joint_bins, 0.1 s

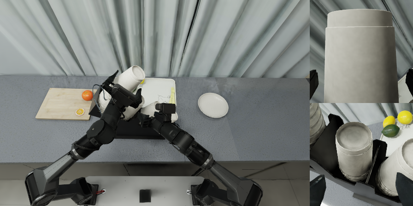R joints 51 72 -75 -17 31 57, 264 -12 280, 71 57 -42, 34 -79 -50, 79. L joints -55 78 -91 69 40 -24, 331 67 409, 97 -25 -2, -20 -74 -64, 103. Camera -82 -27 883, 56 -2 -83, 1 -100 3

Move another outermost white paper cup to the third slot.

128 128 128 128 128 128 191 128 128 128 128 128 128 249
